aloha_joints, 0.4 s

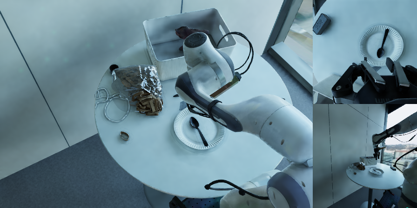R joints -6 -28 1 -133 -14 101 -1, 382 -91 207, -8 -21 -98, 1 98 -21, 54. Camera -97 450 1206, 47 -31 -83, -55 -84 0
[-0.103, -0.492, 0.015, -2.324, -0.240, 1.771, -0.022, 0.62]

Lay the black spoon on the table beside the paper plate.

[-0.104, -0.544, -0.020, -2.533, -0.158, 1.960, 0.055, 0.44]
